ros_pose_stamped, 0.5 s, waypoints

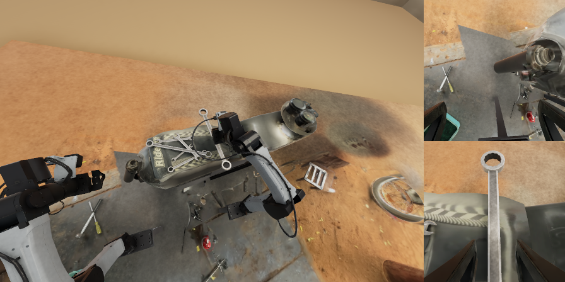R 371 -193 72, 67 8 -74, 10 -99 -1, 43. L 270 349 59, 46 -2 -89, -2 -100 1, 98. Camera 58 -3 643, 41 -23 -88, -26 -96 13
right_pose: {position: {x: 0.3715, y: -0.1934, z: 0.0720}, orientation: {x: -0.931, y: -0.046, z: -0.362, w: 0.025}}
right_gripper: {position: 0.0431}
left_pose: {position: {x: 0.2698, y: 0.3493, z: 0.0588}, orientation: {x: 0.972, y: -0.010, z: 0.236, w: 0.009}}
left_gripper: {position: 0.0982}

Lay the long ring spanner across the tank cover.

right_pose: {position: {x: 0.3622, y: -0.0950, z: 0.0777}, orientation: {x: -0.904, y: -0.297, z: -0.293, w: 0.093}}
right_gripper: {position: 0.0437}
